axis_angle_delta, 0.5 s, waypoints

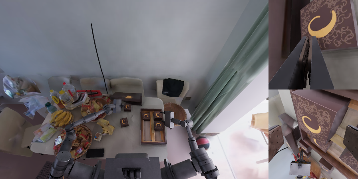R 520 -299 125, 61 44 -65, -74 3 -67, 78. L 707 107 70, 49 -56 -66, -77 7 -64, 1. Camera -129 -16 1303, 66 0 -75, -2 -100 -1

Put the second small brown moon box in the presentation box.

right position: -0.8 0.0 1.9; rotation: -0.08 0.99 -0.11 2.4
left position: 0.1 0.0 0.2; rotation: 0.35 0.88 0.32 0.2; gripper: 0.2
